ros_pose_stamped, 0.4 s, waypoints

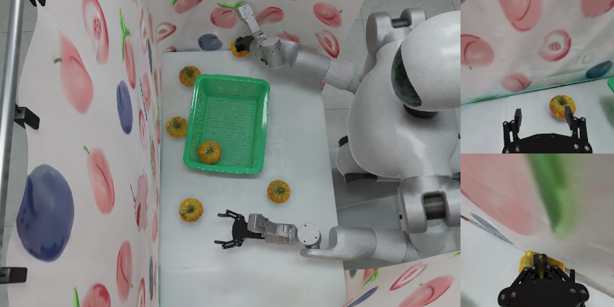R 363 -476 83, 37 -65 -66, -87 -50 1, 5. L 459 213 167, 95 -15 -29, -16 -99 -2, 71. Camera 438 336 1294, -1 -30 -95, -100 5 0
right_pose: {position: {x: 0.3625, y: -0.4756, z: 0.0828}, orientation: {x: 0.791, y: -0.454, z: 0.352, w: 0.209}}
right_gripper: {position: 0.0048}
left_pose: {position: {x: 0.4586, y: 0.2131, z: 0.1673}, orientation: {x: 0.799, y: -0.072, z: 0.596, w: 0.040}}
left_gripper: {position: 0.0706}

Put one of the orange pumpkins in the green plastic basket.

right_pose: {position: {x: 0.4143, y: -0.3573, z: 0.1903}, orientation: {x: 0.834, y: -0.351, z: 0.403, w: 0.139}}
right_gripper: {position: 0.0000}
